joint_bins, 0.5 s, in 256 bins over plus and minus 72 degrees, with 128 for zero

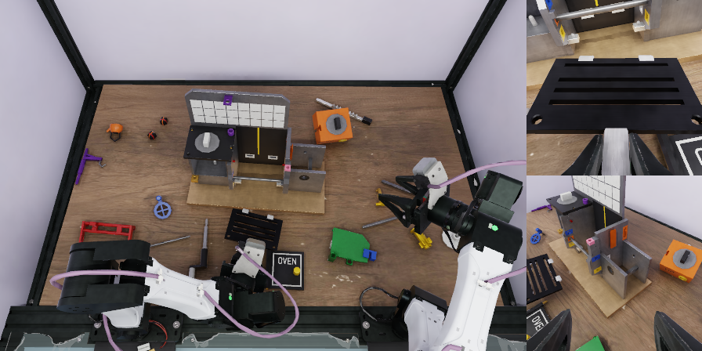R joints -29 46 50 -58 -63 -51, 214 -243 268, 66 66 -37, 71 -70 1, 52. L joints -90 91 32 -8 -64 -58, 157 52 72, 90 -15 -40, -21 -97 -10, 17. Camera -178 25 979, 51 -1 -86, 0 -100 1

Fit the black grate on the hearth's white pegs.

128 128 128 128 128 128 138 141 134 121 161 138 152 0
